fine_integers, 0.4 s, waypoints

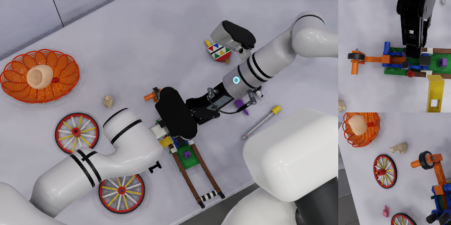R 296 10 133, 10 72 -69, -32 -63 -71, 24. L 281 109 128, 13 -13 -98, -99 4 -14, 15. Camera 14 224 1205, 28 -17 -94, -53 -85 0
29584,966,13277,-22879,4346,436,2407,28136,10908,12805,-21491,22615,-2920,1520

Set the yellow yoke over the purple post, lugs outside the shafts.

28578,2540,14661,-22890,-5137,-3778,2564,28124,10879,12787,-21467,22651,-2922,0
